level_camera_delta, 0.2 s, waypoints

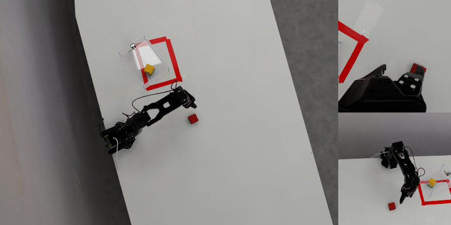R 67 1246 142, 14 99 8, 75 -5 -66, 54. Camera 1324, 0 100 7, 100 0 0

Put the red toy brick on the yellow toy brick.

R504505490499501502501
